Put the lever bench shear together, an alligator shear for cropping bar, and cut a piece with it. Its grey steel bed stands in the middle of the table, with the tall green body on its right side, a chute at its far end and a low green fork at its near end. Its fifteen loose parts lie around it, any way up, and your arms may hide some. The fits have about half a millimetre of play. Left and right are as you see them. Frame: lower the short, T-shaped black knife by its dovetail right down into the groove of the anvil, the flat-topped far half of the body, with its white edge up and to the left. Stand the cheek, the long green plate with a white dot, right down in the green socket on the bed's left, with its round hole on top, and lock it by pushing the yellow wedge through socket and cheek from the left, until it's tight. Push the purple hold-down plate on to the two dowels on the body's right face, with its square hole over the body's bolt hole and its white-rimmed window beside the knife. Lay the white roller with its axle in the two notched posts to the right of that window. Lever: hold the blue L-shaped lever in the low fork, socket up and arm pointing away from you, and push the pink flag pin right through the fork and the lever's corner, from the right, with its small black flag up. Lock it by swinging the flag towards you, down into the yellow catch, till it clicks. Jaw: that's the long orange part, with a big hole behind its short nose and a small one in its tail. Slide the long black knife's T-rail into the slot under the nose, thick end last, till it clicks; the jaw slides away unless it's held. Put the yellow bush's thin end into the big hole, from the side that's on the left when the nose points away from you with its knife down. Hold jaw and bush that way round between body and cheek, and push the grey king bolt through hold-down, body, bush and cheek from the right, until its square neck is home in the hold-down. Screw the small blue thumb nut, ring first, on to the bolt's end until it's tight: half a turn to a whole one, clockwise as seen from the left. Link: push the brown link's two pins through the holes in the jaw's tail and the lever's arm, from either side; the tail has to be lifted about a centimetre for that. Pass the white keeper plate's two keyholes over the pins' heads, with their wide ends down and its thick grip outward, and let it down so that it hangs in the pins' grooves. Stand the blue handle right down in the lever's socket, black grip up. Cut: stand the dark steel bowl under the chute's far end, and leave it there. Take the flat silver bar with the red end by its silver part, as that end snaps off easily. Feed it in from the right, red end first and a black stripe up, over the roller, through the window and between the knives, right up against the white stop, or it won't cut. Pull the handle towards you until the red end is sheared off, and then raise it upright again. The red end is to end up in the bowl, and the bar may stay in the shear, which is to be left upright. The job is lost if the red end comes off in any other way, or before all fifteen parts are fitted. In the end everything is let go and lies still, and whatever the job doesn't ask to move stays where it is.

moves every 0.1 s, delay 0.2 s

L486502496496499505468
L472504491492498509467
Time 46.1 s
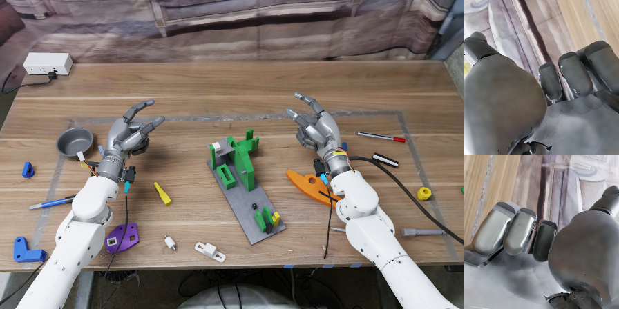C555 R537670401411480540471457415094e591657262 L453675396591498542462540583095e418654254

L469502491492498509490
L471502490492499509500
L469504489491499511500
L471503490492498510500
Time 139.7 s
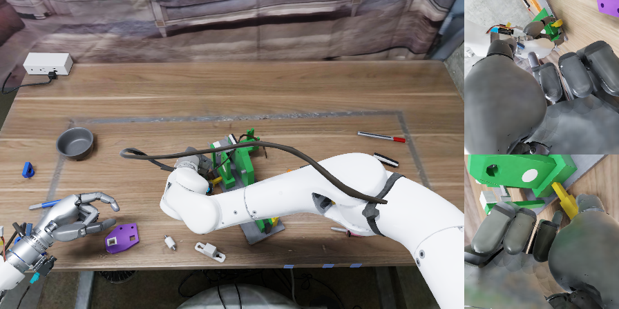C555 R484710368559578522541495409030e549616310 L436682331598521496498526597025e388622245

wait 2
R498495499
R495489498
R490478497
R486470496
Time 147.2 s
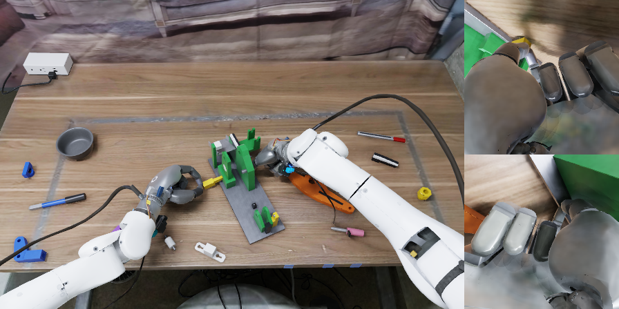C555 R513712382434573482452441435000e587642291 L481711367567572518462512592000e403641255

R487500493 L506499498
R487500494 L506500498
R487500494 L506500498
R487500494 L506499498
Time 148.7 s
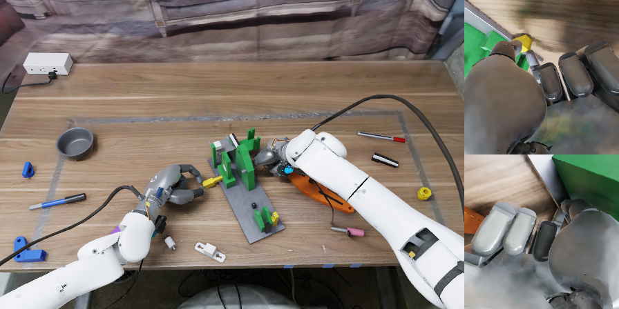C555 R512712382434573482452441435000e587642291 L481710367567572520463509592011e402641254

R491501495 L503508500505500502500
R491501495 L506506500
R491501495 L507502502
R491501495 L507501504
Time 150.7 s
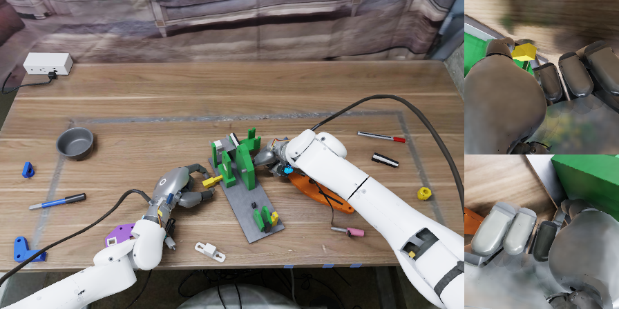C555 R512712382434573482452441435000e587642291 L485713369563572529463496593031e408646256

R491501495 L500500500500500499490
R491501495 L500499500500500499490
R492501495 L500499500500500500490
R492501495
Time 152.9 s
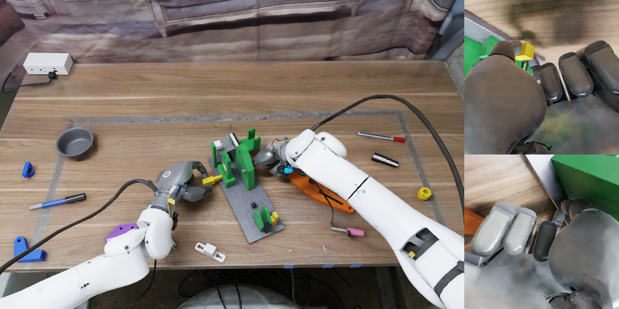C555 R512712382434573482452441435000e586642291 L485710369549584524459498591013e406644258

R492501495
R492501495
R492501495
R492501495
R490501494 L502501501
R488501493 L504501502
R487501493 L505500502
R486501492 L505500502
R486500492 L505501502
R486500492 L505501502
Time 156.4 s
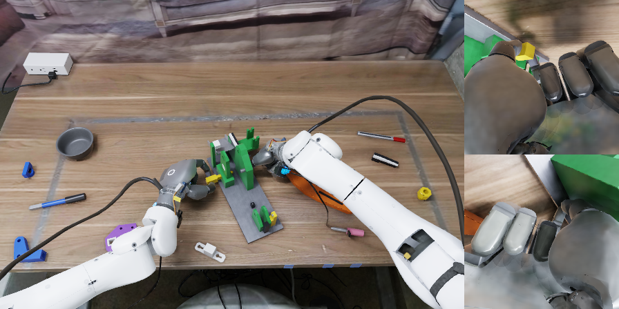C555 R511712382435575485450443435000e585643291 L487710371548584525458497591012e408645260

R478500487498497503500 L509498500
R478500487498496503500 L507498498
R477500486498496504500 L505498497
R477500486498496504500 L504498497
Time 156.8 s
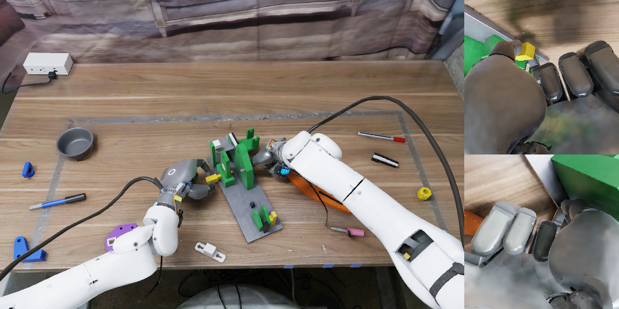C555 R511711383435575485449443435000e585643291 L487710371547584525458497591012e409645260

R477500487498496504500 L505498497
R477500487498496504500 L507498498
R477500487498496504500 L508498498
R476500486498496504500 L509498499
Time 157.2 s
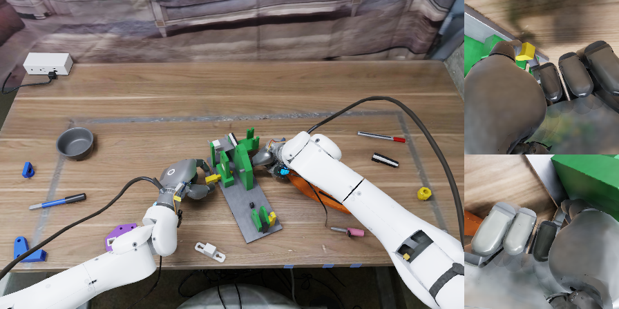C555 R511711382435575485449443435000e585643290 L486710371548584525458497591012e409645260

R476500487498496504500 L509498499
R476500486498496504500 L509498498
R476500486497496504500 L508498498
R476500486497496504500 L508498498
R476500486497496504500 L508498498
R476500486498496504500 L508498498
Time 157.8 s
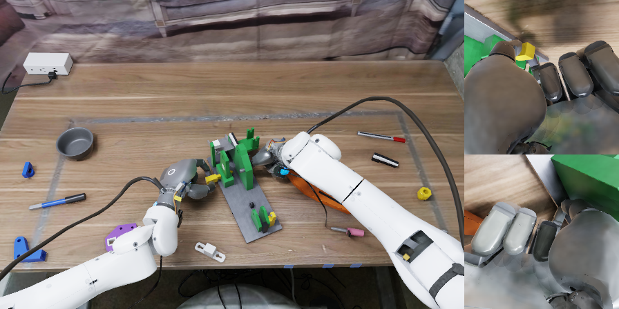C555 R511711382435575485449443435000e585643290 L486711371547585525458497591012e409645260

R476500486498496504500 L508498498
R476500486497496504500 L508498498
R476500486497496504500 L508498498
R476500486497496504500 L508498498
R479500487498496504500 L507497497499501498523
R481499489498495504500 L505496497499501498523
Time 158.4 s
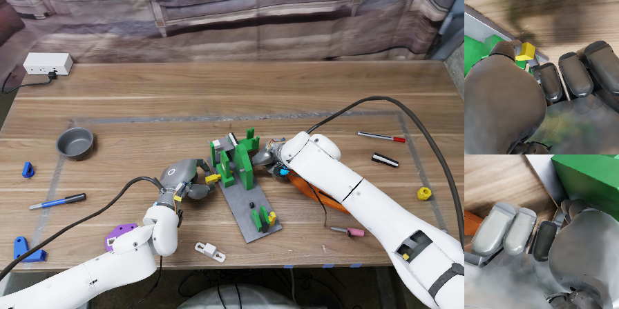C555 R511711382436575486449444435000e585643291 L486710371547585525458497591012e409645260

R483499489498495504500 L504496496500501499516
R492499494498498502500 L498499499
R496499496 L499499500
R495499497
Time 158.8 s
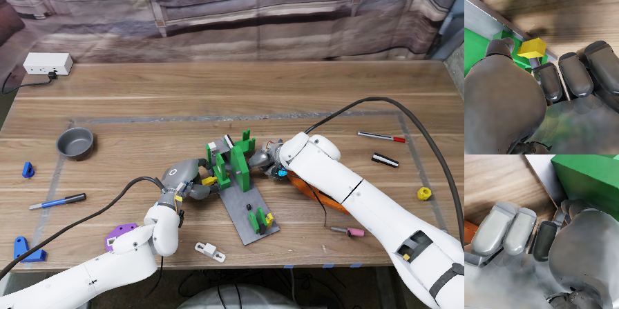C555 R508711381434573483452441435000e585643291 L488710370549584524459498591030e408645260

R495499497
R495499497
R495499497
R495499498
R495499498
R495499498
R495499498
R495499498
R501499500
R506499503
R514499507
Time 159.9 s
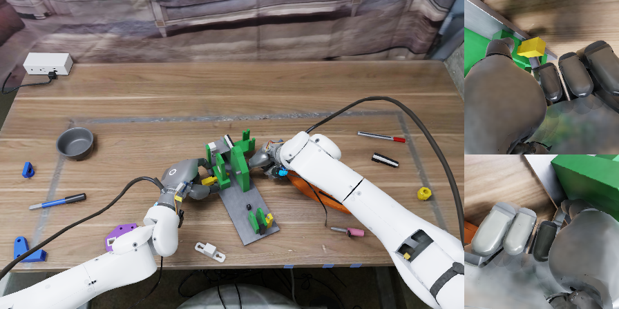C555 R509711380434573482453440435000e585643291 L488709370549584524459498591030e408645260

R522500511
R523493496503498499540
R517486480505495499540
R512484470505494500540
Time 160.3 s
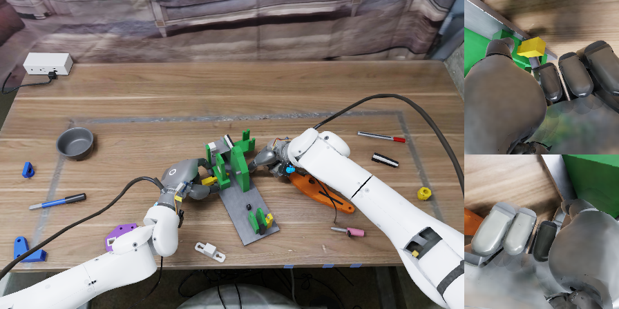C555 R513711381433572480454440435008e589641290 L488709370549584524459498591030e408645260

R506490479503496500540
R505490479504496499538
R500485472505493500521
R497482465506491501507
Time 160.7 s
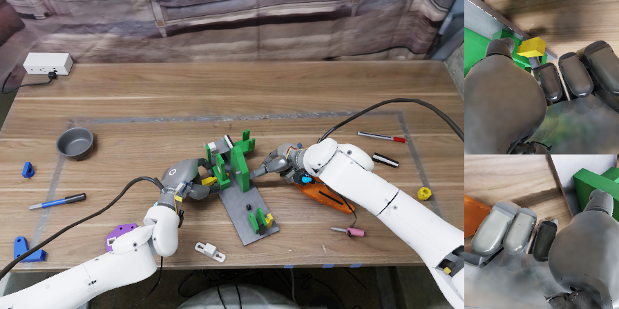C555 R519706373435574480458444428071e600641283 L488709370549584524459498591030e408645260

R503489479504495500500
R499490479505495499500
R496487474507492499500
R494485468508490499500e522489481
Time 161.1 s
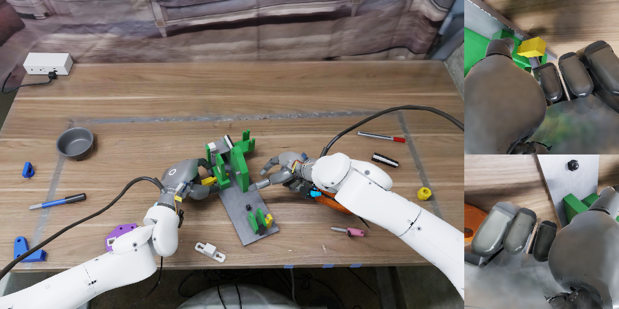C555 R519701363436574478465448422085e608640277 L488709370549584524459498591030e408645260

R497491480505494499500
R491492481505494499500 L498497499
R486491477508492499500 L496493498
R482490471509490500500 L494492498
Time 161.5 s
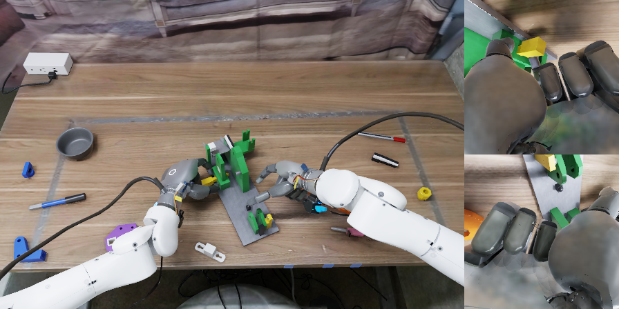C555 R517696352439576478474454415085e615637271 L488709370549584524459498591030e408645260

R477494473508489500500 L492488496
R473496478507489499500 L490484495
R470497479507490499500 L488481495
R481497488505494500500 L493488497
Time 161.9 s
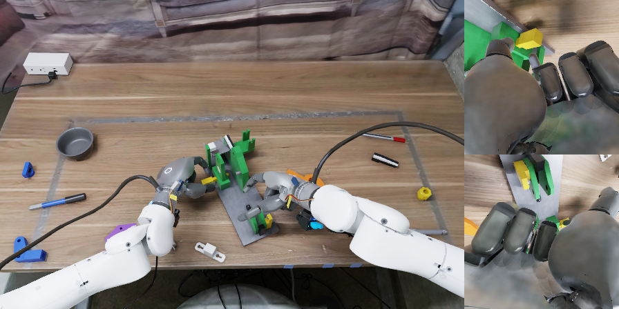C555 R509692341442579478487465407085e618636267 L485705369549584524459498591030e405642258

R478499491505494500500 L487488500500499495500
R473500495507493499500 L479486501499499489500
R464501490507491499500 L469483504500498489500
R478502494504495499500 L477489504501498494500
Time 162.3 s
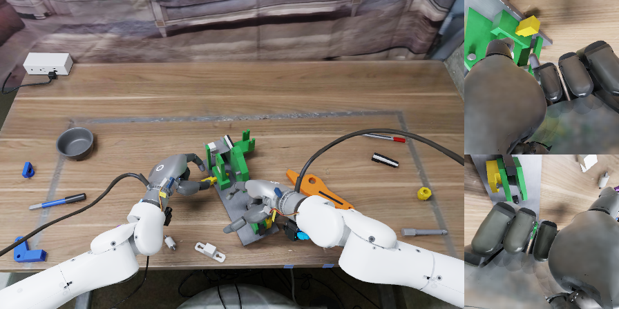C555 R499691335445581479497473404085e615638269 L482699367554581524459501591030e401638256

R478504496503495499500 L479490503501498494500
R473505500505495499500 L477487502500498490500
R465505497506493500500 L469484504500497489500
R478504498504495499500 L478490503500497493500
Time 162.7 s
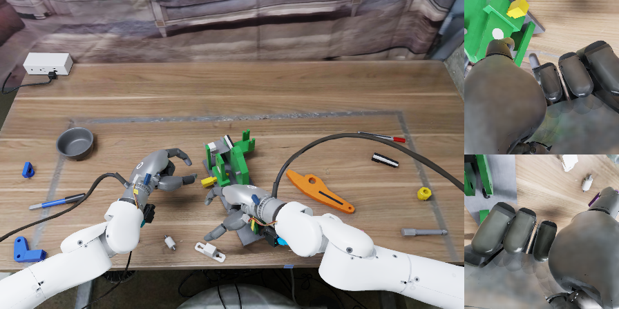C555 R490691332447582479505478403085e610641272 L474694368562574525457505590030e396634252

R479505501504496499500 L479490503500498494500
R472506504505496499500 L477487502500498490500
R464507502505494499500 L470484504501497489500
R478505502504496499500 L480492502500498494500
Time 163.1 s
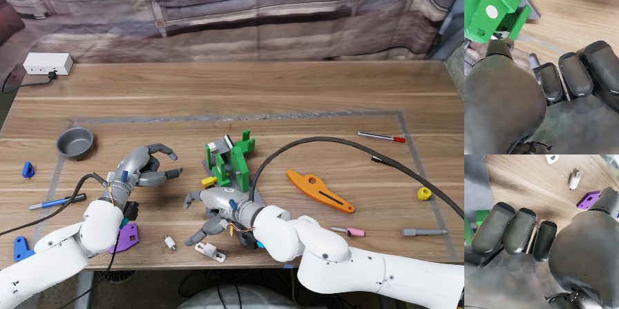C555 R479693330449583480512484402085e603644276 L466688369571565528456511589030e392629248

R479506504504496499500 L480492501500498494500
R472507506504496499500 L477486502500498490500e497497489
R465507505505495500500 L470485503500498489500e497497488
R480506505504497499500 L479491502500498493500
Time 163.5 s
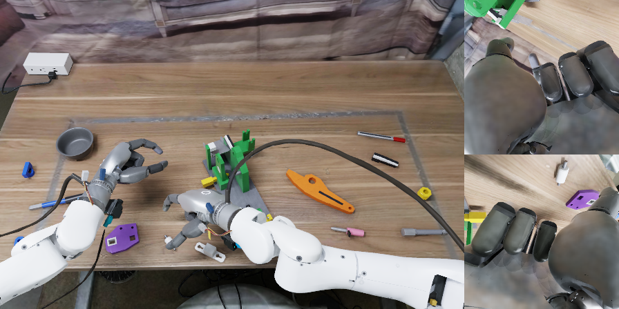C555 R465695329450585480520489403085e594647281 L456682369579553531455516588030e389625245

R481508506503497499500 L479491502500498494500
R473508509504497499500 L477486502500498490500
R468508508505496500500 L473486503500497490500
R479507507504497499500 L481492502500498493500
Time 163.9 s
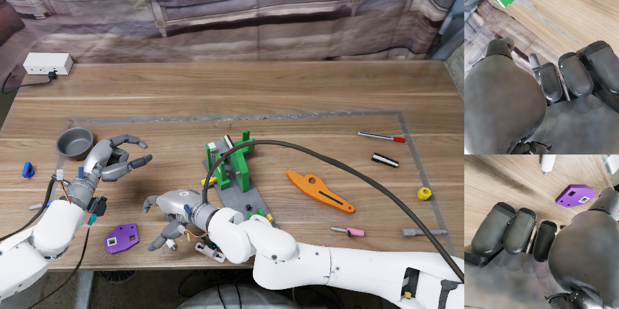C555 R453697329451585481526493404085e585648285 L448676370585542533455522587030e389624242

R486510508502499499500 L484493501500499495500e501505492
R487510508502499499500 L485492501500499494500e502506491
R488510506 L484492502500498494500
R491508506502499500500 L488494502500498496500
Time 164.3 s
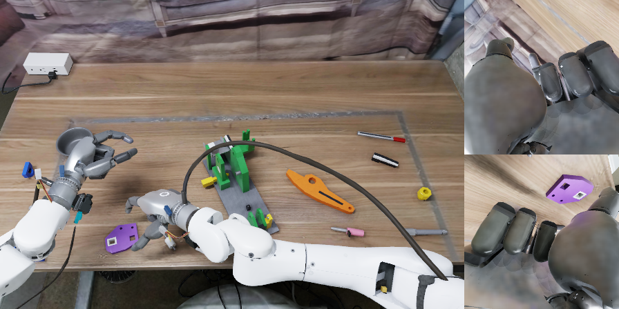C555 R444700330452586482530496405085e576648287 L440671370588532535456526586030e388623240

R492506506 L491496501500499497500
R494505506 L493497500500500497500
R495504505502500499500 L493498501500499497500e502506494
R495504504 L493498501e503507494
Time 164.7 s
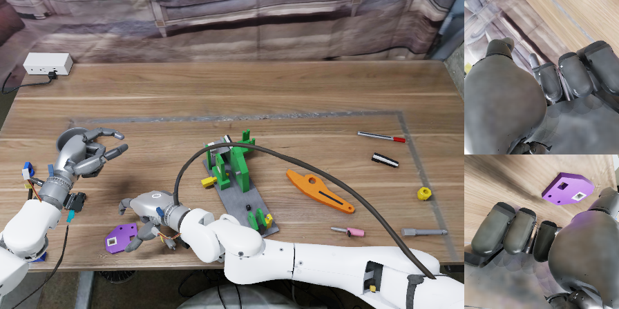C555 R440703331452586482532497405085e572649287 L436669371589526537457528586030e389624239

R495504505 L493498501499499498500
R495504505502500500500 L493497501499499497500
R498502505 L496499500
R500501504 L498500500
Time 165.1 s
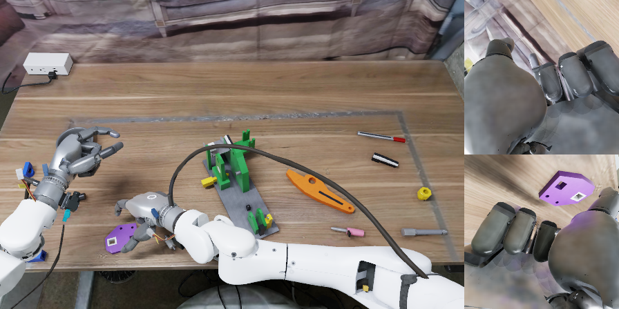C555 R437705331453586482532498405085e569649287 L434667371590523537457530585030e389625237

R501500503
R501499503
R500499503
R501500504
R501500503
hold
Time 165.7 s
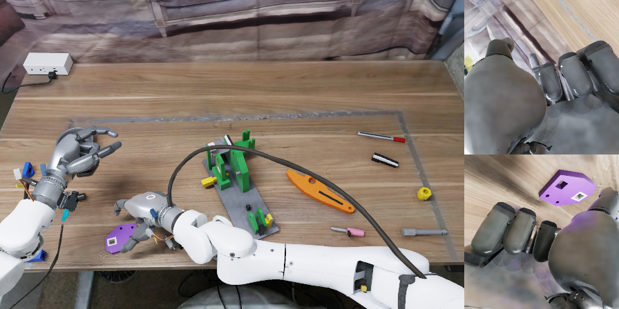C555 R437705331453587483532499405085e568649287 L433667371590522538457531585030e389625237

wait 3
R499503500
R498506500
R497508498
R497508497
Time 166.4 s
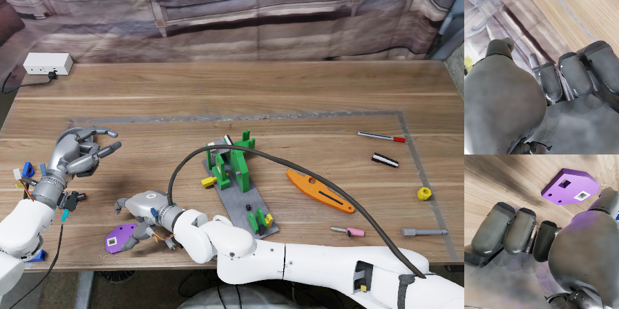C555 R437706332453587484532500405085e568649287 L433667371590522538457531585030e389625237

R497509497
R497508497499501501500
R497508497
R497508497
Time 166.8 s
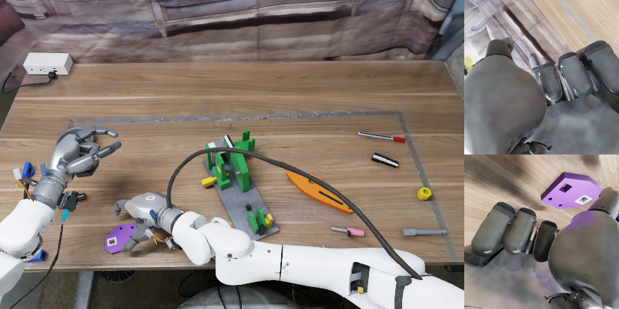C555 R436708332453587484532500405085e567649287 L433667371590522538457531585030e389625237

R497508497
R497508497
R497509496
R497508497
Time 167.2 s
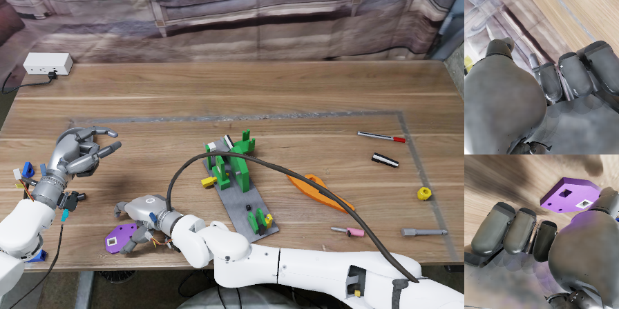C555 R435711332452586484531500405085e566650285 L433667371590522538457531585031e389625237

R497508496
R497508496
R497508496
R498506497499499500460
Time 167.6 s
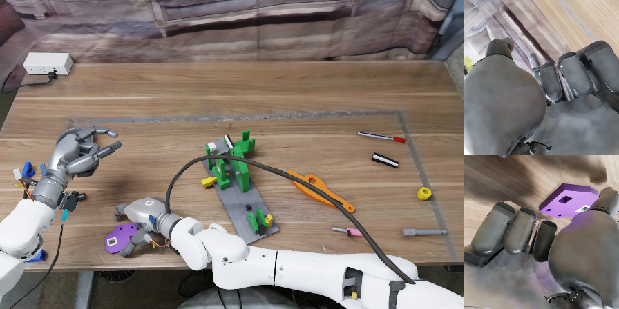C555 R434714332452586484531500405085e564651285 L433667371590522538457531585031e389625237

R499503497499499500460
R500502499500500500460
R500502499500500500460
R500502499500500500460
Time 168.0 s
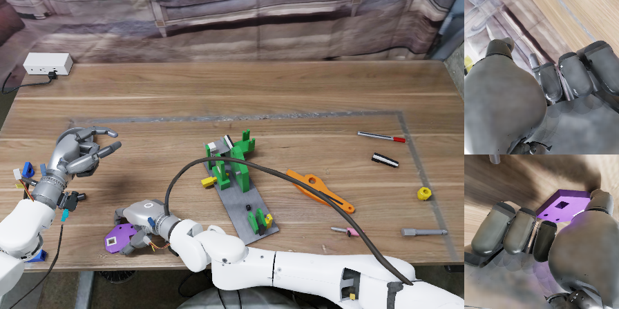C555 R433715331452586484532500405066e563651284 L433667371590522538457531585031e389625237

R500502499
R500502499
R501502499
R500500500
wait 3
R500495500
R500490500
R499483501
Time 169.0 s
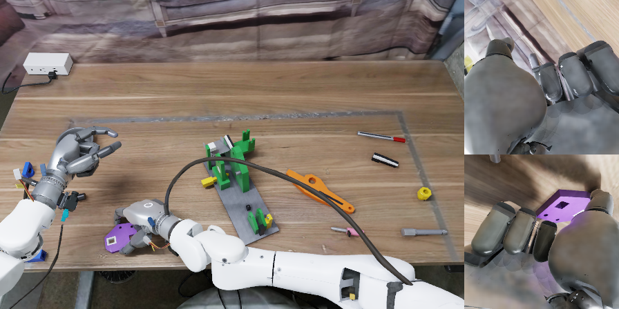C555 R433715331452586484532500405066e563651284 L433667371590522538457531585031e389625237

R498477502
R498482503
R498490503
R499496502
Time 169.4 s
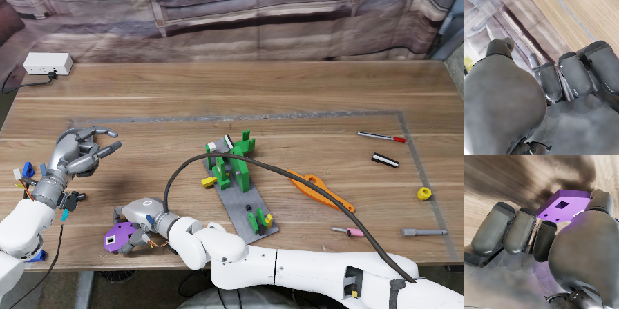C555 R433711331452586483532499405066e564650285 L433667371590522538457531585031e389625237

R499496502
R499496502
R500497502
hold
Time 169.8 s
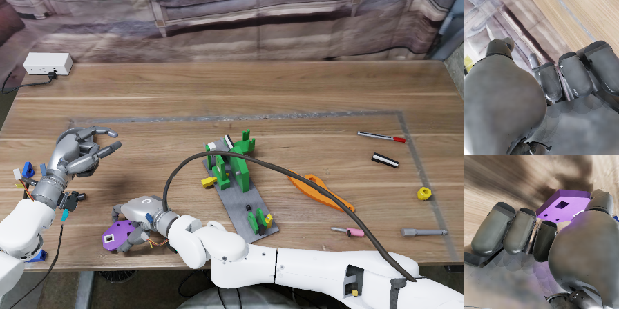C555 R433709331452586483532499405066e565650286 L433667371590522538457531585031e389625237

hold
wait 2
L506498497505501507494
L513496494509503514494
L518494493511503515500
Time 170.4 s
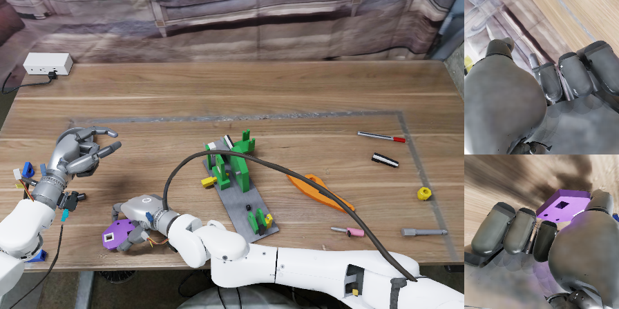C555 R433709331452586484532500405066e565650286 L433667371589524538456529585030e389625237

L518494493511503514500e501502497
L519494493510503514500
L517493494510502514500
L517492493511503514500
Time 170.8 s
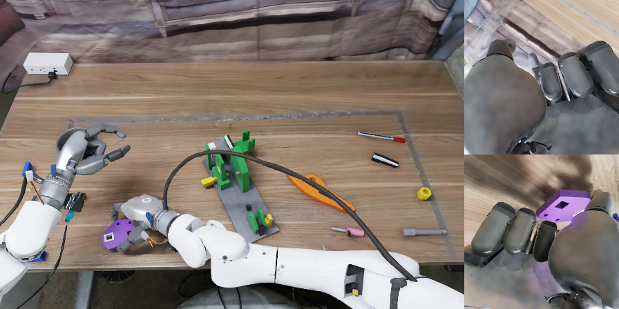C555 R433709331452586484532500405066e565650286 L440665368584539538456506590027e389624237

L517493493511503514500e501502495
L518494493510503515500e501503494
L517492494510502514500
R510490503497504503490 L515491495510502512500
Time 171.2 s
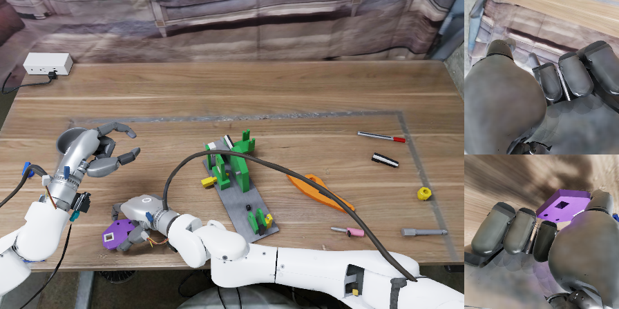C555 R433709331452586484532500405066e565650286 L446663366575552542461483591027e388624236

R521480506495508506490 L514494494509502511500
R523479507494508506490 L512496495507502509500
R523480505493509507490 L514496494506502510500e502505494
R526480506492510508490 L515496494508502512500e502506493
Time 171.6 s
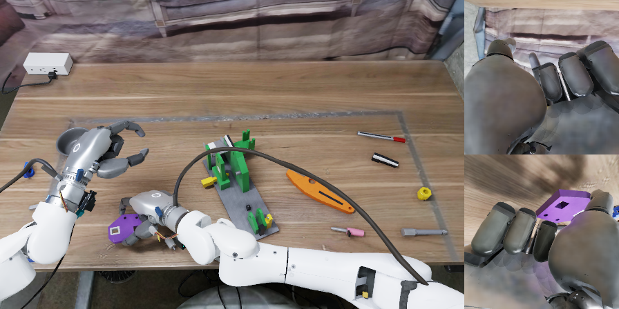C555 R439704334447583483525497403066e570651284 L452661364565559547469465588027e388623235

R523486505493509507490 L511493495507502508500
R523485505493509507490 L511494496507502508500
R527483505492510508490 L513495495508502511500
R525486506494508507490 L513495495506502509500e502505495
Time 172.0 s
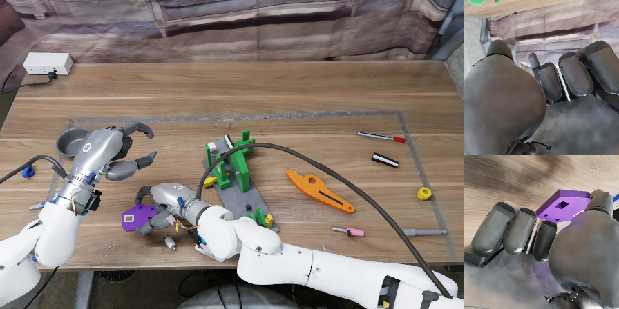C555 R448697337437576483513489402066e579653280 L456660363557564551478452585027e389624234

R524485506494509507490 L513494495507502509500e503506495
R527483506492510508490 L512494495508502510500
R524486506493509507490 L512494496507502508500
R525485508494509506490 L513495495507502509500
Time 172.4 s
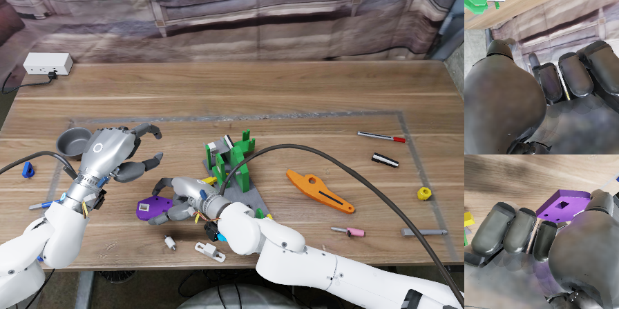C555 R458691340428568484502480402066e586654273 L461658361548568556489441580027e389625233

R527483507492510508490 L514494494508502511500
R524486507494509507490 L513494495507502509500e502506496
R526486507494509506490 L513495495507502509500e503508495
R529484506492510507490 L513494495508502510500
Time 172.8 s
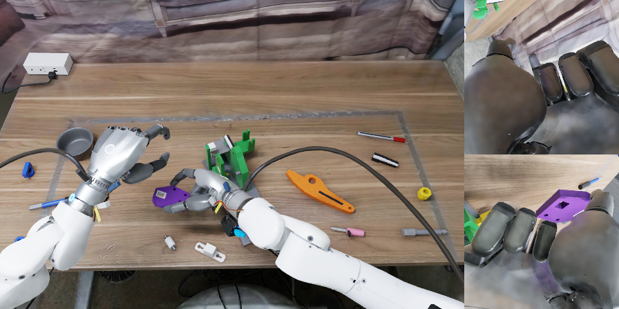C555 R467685343421560487493471405066e590656268 L465657360540568561499434575027e388624233

R525486507493509506490 L512494495506502509500
R525486507494509507490 L513495495506502509500
R528484507492510508490 L514494495508502511500e502504499
R526486507493509506490 L513495495507502509500e503506498
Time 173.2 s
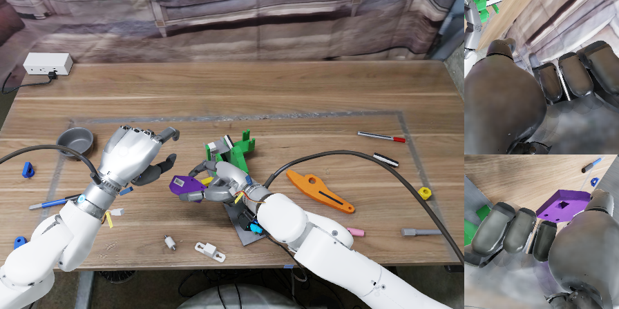C555 R477679346415552492484461409066e593657261 L469655358531568567511428568027e389625233

R526484508494509507490 L512494495507502508500
R528483508493510508490 L513494495508502511500
R526487507494509506490 L513495495506502509500
R525486507494509506490 L513494495506502508500
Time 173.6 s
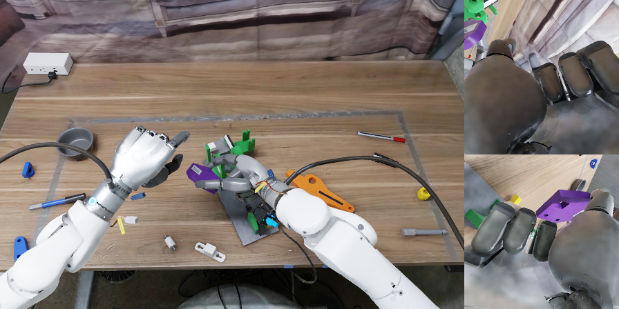C555 R488672350409542499477449417066e593659255 L474654356521565574526424559027e389626233

R523487506493509507490 L512495495507502509500e503505499
R522488507495508506490 L512495495506502508500e503507498
R517491505496506504490 L508496497504501505500
R508496501498503502490 L510499497503501504500
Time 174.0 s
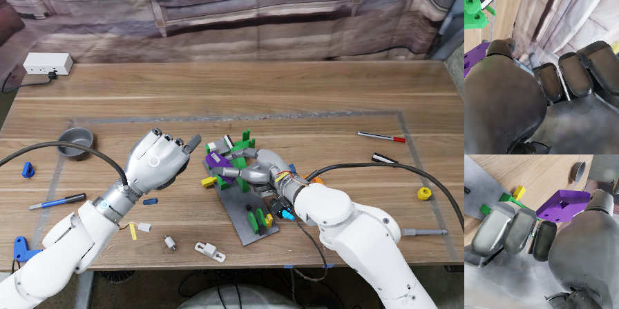C555 R497666353406535507472440425066e590661251 L479652355514560579539424552027e390626233

Re505498501 L513501498503501504500
R499502498e507497502 L513501498503502503500
L511500499502501502500
L509501499502501502500
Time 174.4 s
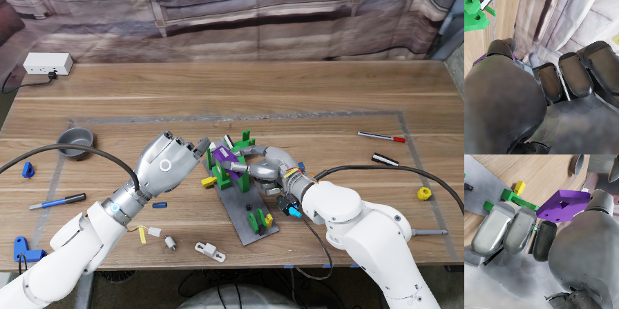C555 R500664354406533510471437428066e589661250 L482653354510558581545425548027e391629234

L510500498
L510500498502501502500
L509501499502501503500
L507499499
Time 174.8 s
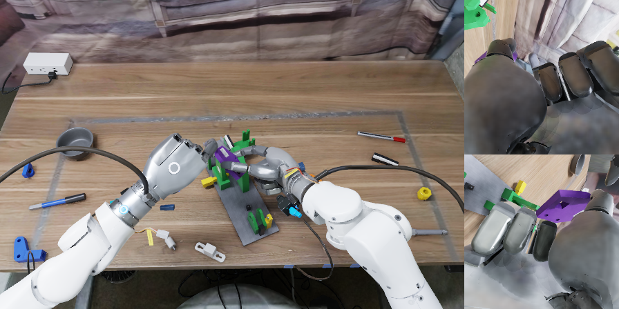C555 R501665354406533510471437428066e590661250 L485654354509556582548425546027e392631235

Re505498503 L504498499
Re505498503 L502498499
L502498499
L502499499
